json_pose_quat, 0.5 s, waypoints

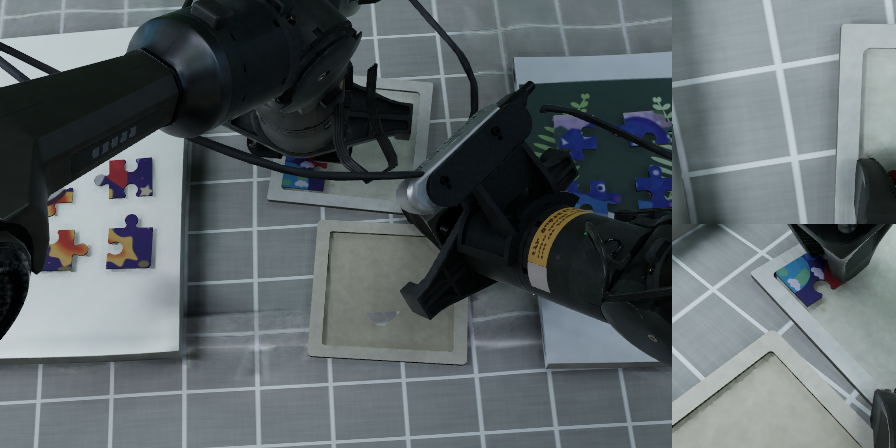R 319 -28 16, 54 55 -64, 71 -70 -1, 0. L 377 51 17, 27 -2 -96, -10 -100 -1, 17. Camera -25 19 711, 43 2 -90, 1 -100 -2
{"right": {"position": [0.319, -0.028, 0.016], "rotation": [0.167, -0.835, -0.349, -0.391], "gripper": 0.000}, "left": {"position": [0.377, 0.051, 0.017], "rotation": [0.001, 0.990, -0.049, 0.135], "gripper": 0.017}}

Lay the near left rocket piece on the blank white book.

{"left": {"gripper": 0.003}}
